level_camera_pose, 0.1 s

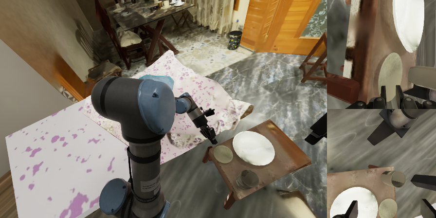R 372 433 173, -31 91 -27, -89 -37 -26, 87. L 146 734 330, 45 56 -70, 31 -83 -47, 18. Camera 785, -15 75 64, 98 20 0
R593608293469591473411463474087 L537683333545556430531417453018

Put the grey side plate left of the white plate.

R593608293469591473411463474088 L536677333545556430531417453018
